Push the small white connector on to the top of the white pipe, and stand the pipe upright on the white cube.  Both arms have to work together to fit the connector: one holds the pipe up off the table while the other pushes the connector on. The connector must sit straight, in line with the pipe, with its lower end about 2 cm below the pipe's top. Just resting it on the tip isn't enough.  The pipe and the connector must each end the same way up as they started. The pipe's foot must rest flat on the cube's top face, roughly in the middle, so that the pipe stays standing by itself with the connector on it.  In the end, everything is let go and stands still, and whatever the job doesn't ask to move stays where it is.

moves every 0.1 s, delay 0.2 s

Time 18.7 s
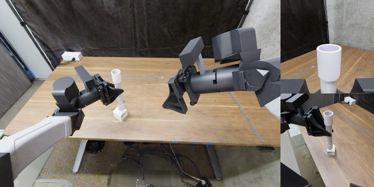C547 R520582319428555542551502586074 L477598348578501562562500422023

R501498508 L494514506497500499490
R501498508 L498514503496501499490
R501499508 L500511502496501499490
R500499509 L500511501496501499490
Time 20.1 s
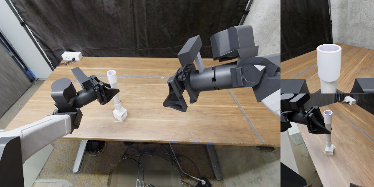C547 R521582321428556541550500587074 L473602352577500564564500423023

R501499502 L500502499
R501500502 L499502499
L499502500
L500502500
L500502500
L500502500
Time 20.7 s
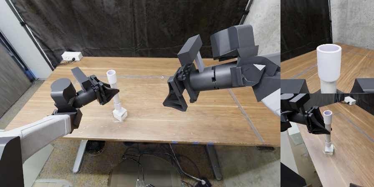C547 R521581321428556542550499587074 L473602351577500564564500423023

L500502500
L500502500
L501502500
L500502500
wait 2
L501504500
L502507501
L502508500
L502510500
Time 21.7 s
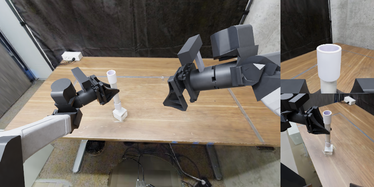C547 R521581322428556542550499587074 L473602352577500564564500423023

L502510499
L502509499
L501510499
L501510500
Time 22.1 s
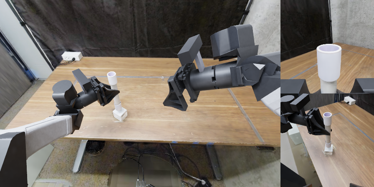C547 R521581322428556542550499587074 L473604352577500564564500423023

L502509499
L502509499
L501509499
L501508499
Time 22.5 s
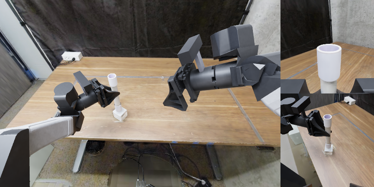C547 R521581322428556542550499587074 L473607352577500564564500423023

L502510499
L502510499
L501509499
L501506499
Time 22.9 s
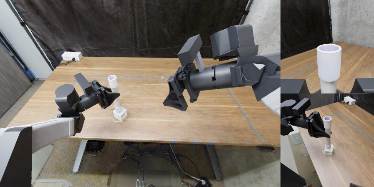C547 R521581322428556542550499587074 L473608352577500564564500423023

L502505499
L502504499
L502505499
L501505499
L501504499
L501505499
L502504499
L502505499
L502504499
L501505499
L501504499
L502505499
L502505499
L502504499
L501505499
L501504499
L502505499
L502504499
L501504499
L501504499
L502504499
L502504499
L502504499
L501505499
L501505499498500500531
L501504499498499500531
L501504499498499500528
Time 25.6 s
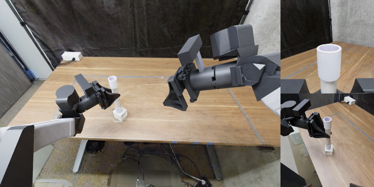C547 R521581322428556542550499587074 L473609352577499564564500423024

L501504499498499501507
L500504499
L500502499
L501500500
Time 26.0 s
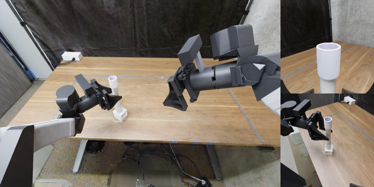C547 R521581322428556542550499587074 L473610352577500564564499423054

hold
hold
L491498491501500501521
L481496483501500501521
L470489472501500501510
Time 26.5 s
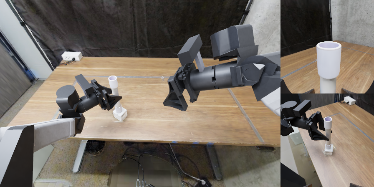C547 R521581322428556542550499587074 L473610351577501564564498423058

L464480466503501501500
L470477467504502502500
L477480470503504502500
L488487477502505501500
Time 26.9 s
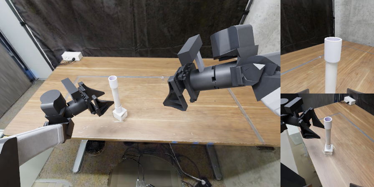C547 R521581322428556542550499587074 L462609345574502567567497426075

L493490483502504501500
L499495488501504501500
L500496491502503501500
L501496494
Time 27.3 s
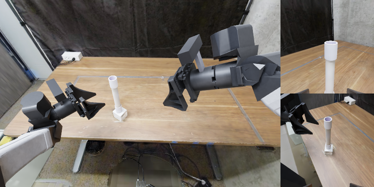C547 R521581322428556542550499587074 L456605339576501565565498424075

L501496495
L501496496
L500496496
L500496497
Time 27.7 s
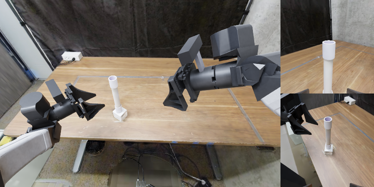C547 R521581322428556542550499587074 L456605338577501564564498423075

L500496497
L500496497
L500496497
L500496497
L500496497
L500496498
L500498499
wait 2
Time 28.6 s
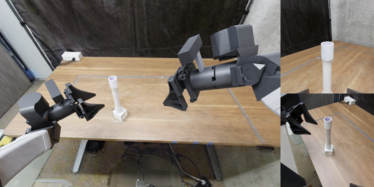C547 R521581322428556542550499587074 L456604337577501564564499423075

hold
hold
hold
hold
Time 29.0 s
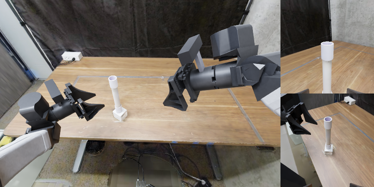C547 R521581322428556542550499587074 L456604337577501564564499423075

hold
hold
hold
hold
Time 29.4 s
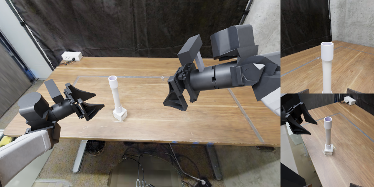C547 R521581322428556542550499587074 L456604337577501564564499423075

hold
hold
hold
hold
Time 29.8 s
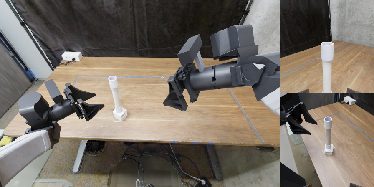C547 R521581322428556542550499587074 L456604337577501564564499423075

done
